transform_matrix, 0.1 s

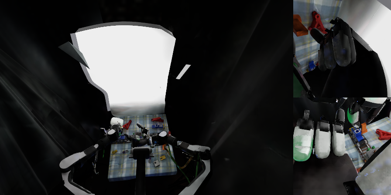R 450 74 240, 84 53 -6, 52 -78 35, 91, tips 48 137 67, 57 19 76, 27 85 -6, 44 78 -15, 57 75 -29. L 519 197 102, 0 -32 -95, 100 1 -1, 30, tips 38 -100 72, 42 -48 78, 19 -77 4, 34 -75 -9, 48 -74 -22. Camera -47 -45 1183, 64 0 -77, -3 -100 -3
right matrix: -0.139 0.518 0.844 0.450 0.326 -0.781 0.533 0.074 0.935 0.349 -0.060 0.240; gripper: 0.091; thumb: 0.048 0.137 0.067; index: 0.057 0.019 0.076; middle: 0.027 0.085 -0.006; ring: 0.044 0.078 -0.015; little: 0.057 0.075 -0.029
left matrix: -0.015 1.000 -0.002 0.519 0.946 0.014 -0.324 0.197 -0.324 -0.007 -0.946 0.102; gripper: 0.030; thumb: 0.038 -0.100 0.072; index: 0.042 -0.048 0.078; middle: 0.019 -0.077 0.004; ring: 0.034 -0.075 -0.009; little: 0.048 -0.074 -0.022

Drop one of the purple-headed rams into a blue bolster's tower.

right matrix: -0.138 0.518 0.844 0.450 0.326 -0.781 0.533 0.074 0.935 0.349 -0.061 0.240; gripper: 0.095
left matrix: -0.024 1.000 0.018 0.499 0.936 0.029 -0.351 0.214 -0.351 0.008 -0.936 0.118; gripper: 0.038; thumb: 0.038 -0.101 0.072
